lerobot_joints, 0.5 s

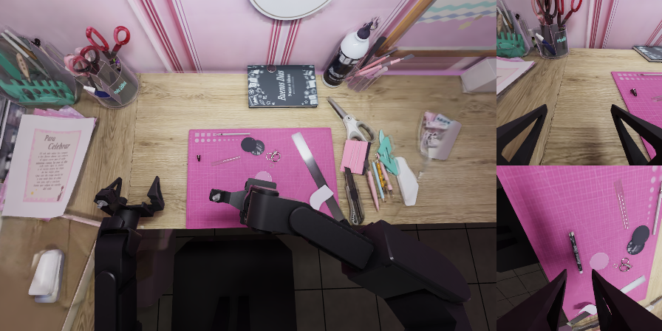R joints -43 29 63 -101 -45 19 89, 387 -79 78, 16 6 -98, 97 -20 15, 38. L joints -5 -4 1 104 5 0 -32, 436 233 62, 92 1 -40, 2 -100 2, 99. Camera 368 -53 613, 19 -2 -98, -1 -100 2
{"right_j1.pos": -43.1, "right_j2.pos": 28.6, "right_j3.pos": 62.6, "right_j4.pos": -100.9, "right_j5.pos": -44.5, "right_j6.pos": 18.7, "right_j7.pos": 89.5, "right_grip.pos": 38, "left_j1.pos": -5.0, "left_j2.pos": -4.3, "left_j3.pos": 1.2, "left_j4.pos": 104.0, "left_j5.pos": 5.4, "left_j6.pos": 0.4, "left_j7.pos": -32.2, "left_grip.pos": 99}

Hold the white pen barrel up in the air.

{"right_j1.pos": -56.8, "right_j2.pos": 22.9, "right_j3.pos": 81.7, "right_j4.pos": -89.5, "right_j5.pos": -56.8, "right_j6.pos": 23.8, "right_j7.pos": 89.0, "right_grip.pos": 37, "left_j1.pos": -5.0, "left_j2.pos": -4.3, "left_j3.pos": 1.2, "left_j4.pos": 104.0, "left_j5.pos": 5.4, "left_j6.pos": 0.4, "left_j7.pos": -32.2, "left_grip.pos": 99}
